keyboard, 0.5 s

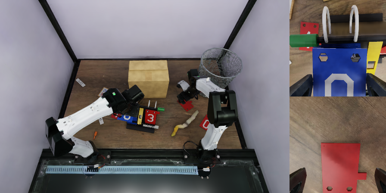R 256 909 535, -12 98 16, 81 1 58, 86. L -92 756 374, 6 94 33, 98 1 -20, 64. Camera 959, -1 86 52, 100 1 0

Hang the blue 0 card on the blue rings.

R> f1 s1 x1 L> f9 s2 q1 x41
